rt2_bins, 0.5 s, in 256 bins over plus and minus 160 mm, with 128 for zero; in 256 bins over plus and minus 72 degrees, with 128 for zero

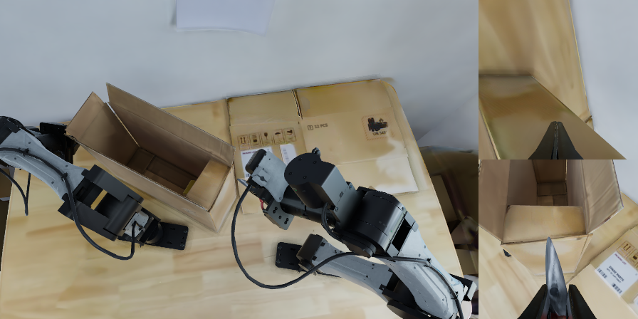R 80 -45 364, 27 69 -67, 93 -37 0, 14. L 179 429 209, 56 -10 -82, 83 3 56, 0. Camera -99 -40 970, 36 6 -93, 16 -99 0

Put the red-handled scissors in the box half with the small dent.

0 137 160 131 127 129 130 255 128 128 128 128 128 128 255
